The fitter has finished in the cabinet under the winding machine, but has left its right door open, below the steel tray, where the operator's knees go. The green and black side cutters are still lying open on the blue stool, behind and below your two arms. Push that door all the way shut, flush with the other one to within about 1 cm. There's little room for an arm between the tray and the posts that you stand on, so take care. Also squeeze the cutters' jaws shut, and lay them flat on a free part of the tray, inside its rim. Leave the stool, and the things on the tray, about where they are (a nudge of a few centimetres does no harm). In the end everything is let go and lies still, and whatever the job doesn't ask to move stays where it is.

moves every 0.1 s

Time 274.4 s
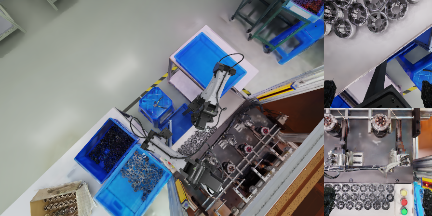C580 R554694192532587463426499433094 L568746270514598485401514498094

L481521506501504498500
L480521505500504499500
L479522505499504500500
L473528509501507499500
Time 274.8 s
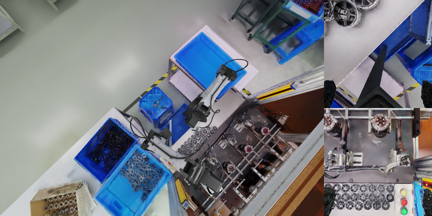C580 R554694192532587463426499433094 L560754273514598486401515508094

L480521507500504499500
L479521506500504500500
L476523507499505501500
L472529512501507500500
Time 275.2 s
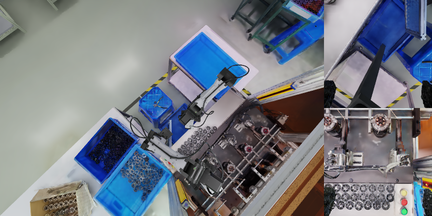C580 R554694192532587463426499433094 L552761276512598485403515518094

L480523509500505500500
L478522508500504501500
L476524509500505502500
L471530513501507501500
